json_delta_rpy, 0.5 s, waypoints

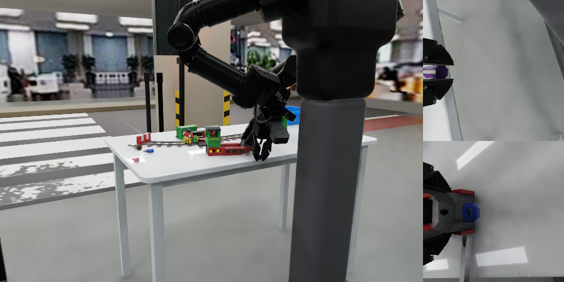R 294 115 48, 16 49 -86, -95 30 -1, 48. L 154 153 23, 41 -14 -90, 31 95 0, 18. Camera -729 828 344, 86 -46 -23, -47 -88 0

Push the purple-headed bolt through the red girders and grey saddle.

{"right": {"position": {"x": -0.9, "y": -0.7, "z": 0.0}, "rotation": {"roll": -0.1, "pitch": 0.3, "yaw": 0.0}, "grip": 0.03}, "left": {"position": {"x": 9.9, "y": -2.7, "z": 1.4}, "rotation": {"roll": -0.3, "pitch": -0.9, "yaw": -0.1}, "grip": 0.00}}
